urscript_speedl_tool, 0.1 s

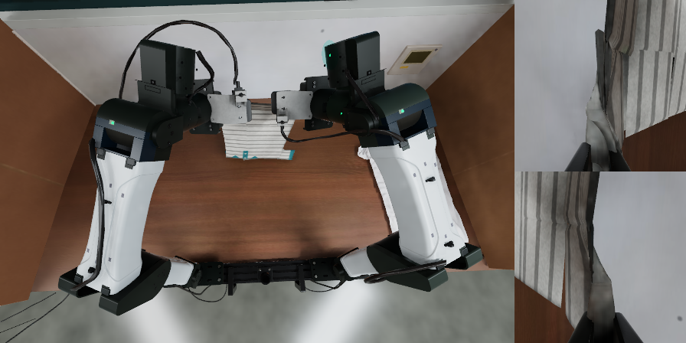R 97 391 333, -33 68 66, -7 -71 70, 11. L -91 380 321, 26 66 71, 5 72 -69, 12. Camera 804, 0 93 37, 100 1 0

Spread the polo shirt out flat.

speedl(in_tool([0.002, -0.116, -0.020, 0.23, -0.02, 0.09]), a=5) # right
rq_move(255) # right
speedl(in_tool([0.007, 0.121, -0.016, -0.23, 0.02, -0.07]), a=5) # left
rq_move(255) # left
